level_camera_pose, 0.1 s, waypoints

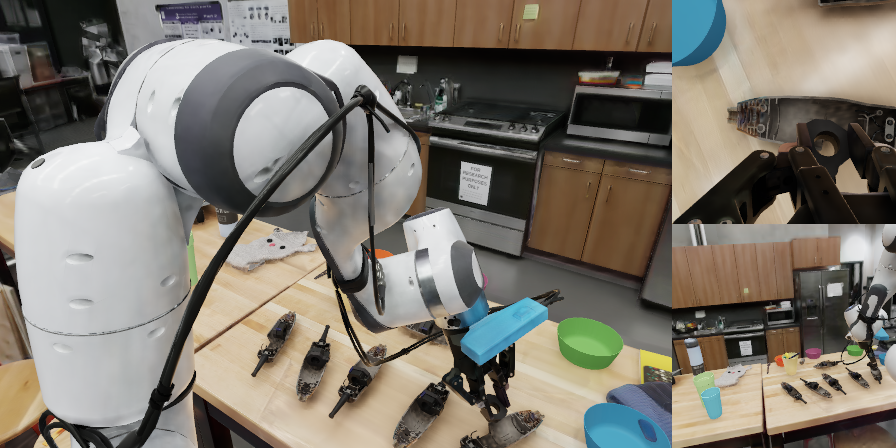R 234 596 534, 33 91 -25, -86 18 -47, 32. Camera 676, -2 43 90, 100 4 0
R558649384533591475414518453032

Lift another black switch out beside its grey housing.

R559649388515598488410509458000
